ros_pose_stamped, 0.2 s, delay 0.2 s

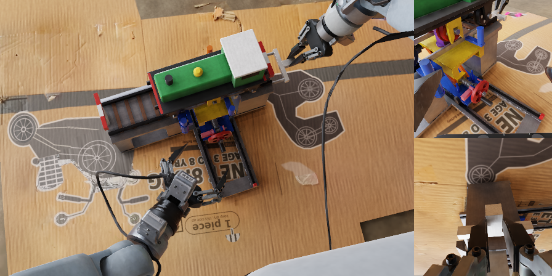R 540 -238 153, -3 47 -88, -100 -7 0, 16. L 344 10 206, 67 -66 -34, -70 -71 -1, 101. Camera 110 65 1206, 26 -6 -96, -22 -98 0
right_pose: {position: {x: 0.5397, y: -0.2380, z: 0.1529}, orientation: {x: -0.710, y: 0.660, z: 0.178, w: 0.167}}
right_gripper: {position: 0.0160}
left_pose: {position: {x: 0.3440, y: 0.0104, z: 0.2063}, orientation: {x: 0.756, y: -0.312, z: 0.534, w: 0.216}}
left_gripper: {position: 0.1013}

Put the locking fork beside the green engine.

right_pose: {position: {x: 0.5379, y: -0.2228, z: 0.1529}, orientation: {x: -0.711, y: 0.658, z: 0.180, w: 0.169}}
right_gripper: {position: 0.0000}
left_pose: {position: {x: 0.3439, y: 0.0104, z: 0.2062}, orientation: {x: 0.756, y: -0.312, z: 0.534, w: 0.216}}
